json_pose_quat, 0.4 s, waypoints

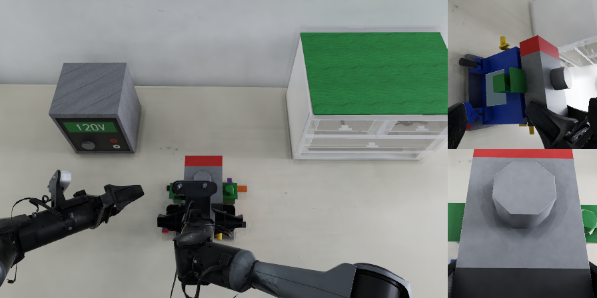R 283 51 139, 65 0 -76, 0 -100 0, 84. L 279 202 196, 54 -71 -45, -5 -57 82, 99. Camera 4 4 865, 51 0 -86, 1 -100 0
{"right": {"position": [0.283, 0.051, 0.139], "rotation": [0.002, -0.939, 0.000, -0.345], "gripper": 0.084}, "left": {"position": [0.279, 0.202, 0.196], "rotation": [0.453, 0.846, 0.108, 0.261], "gripper": 0.099}}

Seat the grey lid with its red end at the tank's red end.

{"right": {"position": [0.284, 0.051, 0.125], "rotation": [-0.002, -0.939, 0.006, -0.344], "gripper": 0.043}, "left": {"position": [0.278, 0.202, 0.196]}}
